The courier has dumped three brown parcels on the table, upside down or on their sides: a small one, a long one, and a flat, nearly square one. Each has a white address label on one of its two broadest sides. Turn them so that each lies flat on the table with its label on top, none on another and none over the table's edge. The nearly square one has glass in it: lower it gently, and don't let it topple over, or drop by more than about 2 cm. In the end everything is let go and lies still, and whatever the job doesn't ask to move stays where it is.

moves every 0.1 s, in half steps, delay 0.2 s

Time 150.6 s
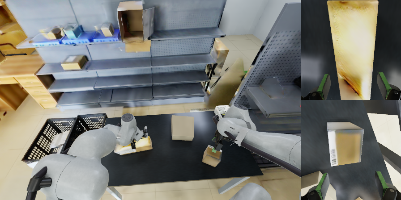C546 R598728352481596480462474411087e620612257 L459746374498600507516507402088e436611279

R535530486491506482500
R531526488491504484500
R527522488493502486500
R526520491493500488500
R526518491495500488500
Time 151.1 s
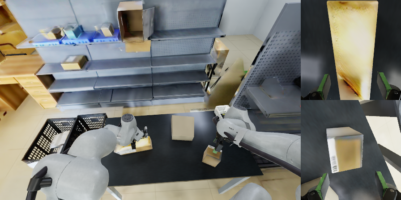C546 R600730351483596478458473413087e618611259 L459746374498600507517507402088e436611279

R524518491495500488500
R520516493495500490500
R512510495496500494500
R508506498
R504502500
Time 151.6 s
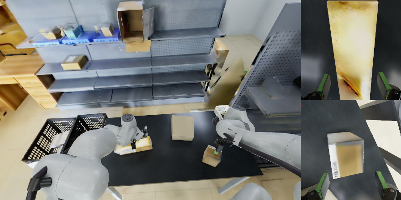C546 R603732350487596476457473414087e617611260 L459746374498600507517507402088e436611279

R502498502
R500496504
R500494504
R500494504
R500496502
hold
